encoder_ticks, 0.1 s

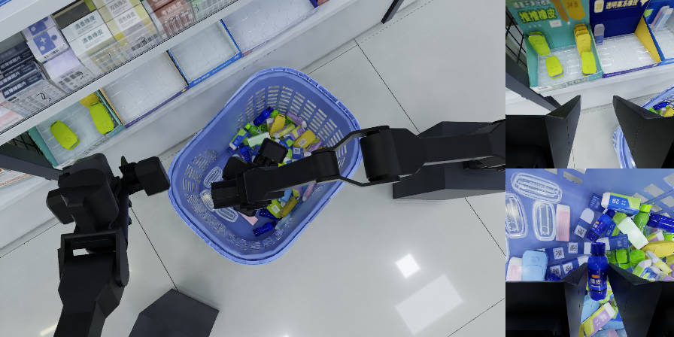R joints 10 160 102 -34 20 35, 229 2 97, 30 -17 -94, 48 -83 30, 21. L joints 31 81 36 1 -9 -9, 344 243 386, 72 -16 -67, -22 -97 -1, 39. Camera 121 85 1058, 13 -8 -99, -53 -85 0
2159,3873,3208,1666,2274,2449,21,2396,2965,2463,2061,1940,1950,39

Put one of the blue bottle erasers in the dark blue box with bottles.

2164,3835,3184,1659,2274,2456,15,2397,2965,2461,2062,1941,1952,40
